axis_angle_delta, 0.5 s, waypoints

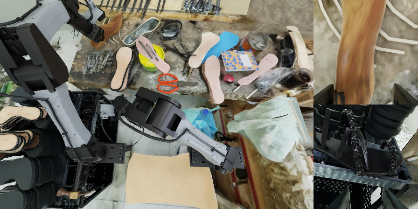R 200 286 -44, 9 95 -31, 95 2 32, 34. L 556 316 76, 45 -2 -89, -48 -85 -22, 62. Camera 51 -19 586, 28 4 -96, 3 -100 -4

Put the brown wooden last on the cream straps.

right position: 0.0 0.1 0.1; rotation: 0.90 -0.44 0.00 0.3; gripper: 3.4
left position: -2.5 0.1 4.5; rotation: 0.18 -0.98 0.00 1.8; gripper: 6.2
